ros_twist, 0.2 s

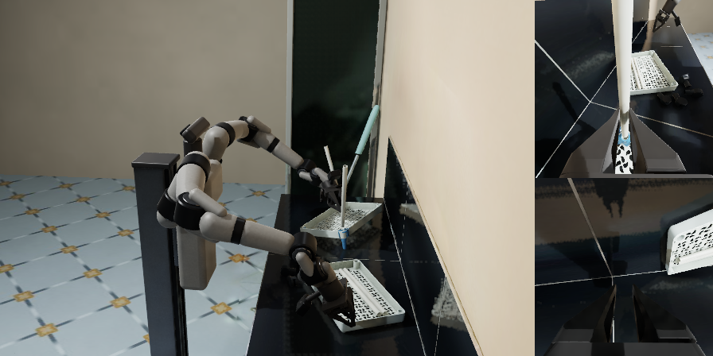R 541 -392 124, 52 8 -85, 1 99 11, 25. L 506 228 163, 39 -84 -37, -92 -37 -13, 13. Base. Camera 497 -1552 925, -14 93 -34, 99 15 0

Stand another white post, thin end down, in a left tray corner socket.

right_twist: {linear: {x: 0.000, y: 0.000, z: 0.000}, angular: {x: 0.00, y: 0.00, z: 0.00}}
right_gripper: {position: 0.025}
left_twist: {linear: {x: 0.000, y: -0.001, z: 0.002}, angular: {x: -0.02, y: -0.04, z: -0.03}}
left_gripper: {position: 0.000}
cmd_vel: {linear: {x: 0.000, y: 0.000}, angular: {z: 0.00}}
